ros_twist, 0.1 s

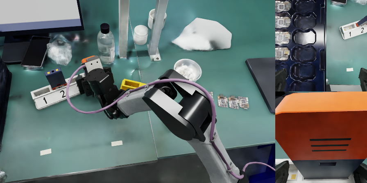R 479 49 49, 87 31 -38, 33 -95 -1, 79. L 278 358 313, 49 1 -87, 2 -100 0, 90. Camera -1 -1 707, 49 -15 -86, -16 -98 8

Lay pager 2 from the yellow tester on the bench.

right_twist: {linear: {x: 0.002, y: -0.008, z: -0.001}, angular: {x: 0.00, y: 0.00, z: 0.00}}
right_gripper: {position: 0.078}
left_twist: {linear: {x: 0.000, y: 0.000, z: 0.000}, angular: {x: 0.00, y: 0.00, z: 0.00}}
left_gripper: {position: 0.090}
